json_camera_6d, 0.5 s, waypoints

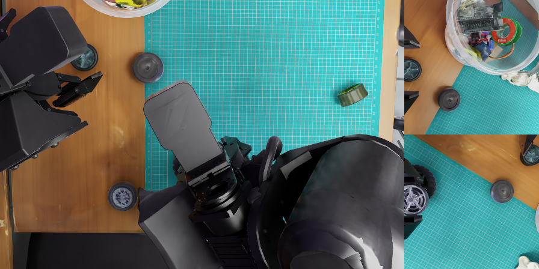R 11 28 667, -10 -27 96, 87 -49 -5, 39. L -148 -92 659, 41 -34 84, 49 86 11, 55. Camera 712, 2 12 -99
{"right": {"position": [0.011, 0.028, 0.667], "rotation": [-0.483, -0.830, -0.281, 0.871, -0.489, -0.051], "gripper": 0.039}, "left": {"position": [-0.148, -0.092, 0.659], "rotation": [0.766, -0.367, -0.527, 0.491, 0.864, 0.112], "gripper": 0.055}}

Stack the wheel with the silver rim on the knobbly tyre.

{"right": {"position": [-0.004, 0.040, 0.670], "rotation": [-0.485, -0.829, -0.280, 0.868, -0.494, -0.042], "gripper": 0.026}, "left": {"position": [-0.147, -0.092, 0.659], "rotation": [0.766, -0.365, -0.529, 0.489, 0.865, 0.111], "gripper": 0.054}}
